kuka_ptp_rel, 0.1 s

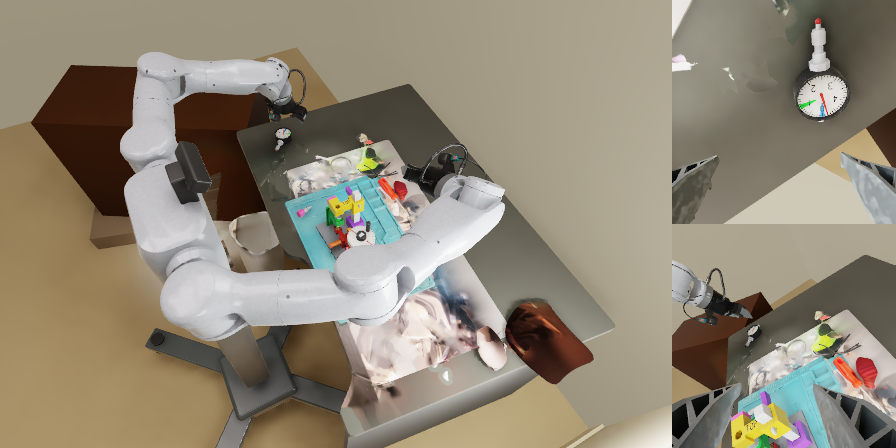R joints 11 -63 -26 -48 96 32 68, 558 -20 330, 1 88 -48, 83 -27 -48, 47. L joints 177 11 -162 -86 39 -32 -55, 444 528 131, 29 27 -92, -63 77 3, 82. Camera 68 -577 1118, 26 51 -82, 89 -45 0

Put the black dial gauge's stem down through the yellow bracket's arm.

R: GRIP(48.1)
L: PTP_REL {A1 -0.02, A2 -0.03, A3 0.01, A4 -0.07, A5 -0.02, A6 0.04, A7 -0.04}
L: GRIP(82.5)
